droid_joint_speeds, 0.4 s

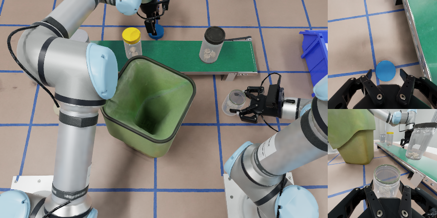R joints 40 -81 145 -108 -39 -144, 382 -300 58, 32 84 -45, 94 -35 0, 71. L joints -103 -144 -55 -69 76 86, 753 -10 37, -5 -24 -97, -98 17 1, 88. Camera 0 -5 926, 38 -3 -93, -2 -100 3

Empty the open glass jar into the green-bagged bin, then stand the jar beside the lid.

[0.00, 0.00, 0.00, 0.00, 0.00, 0.00, 0.65, 0.05, 0.58, -0.41, -0.22, -0.22, 0.12, 0.00]
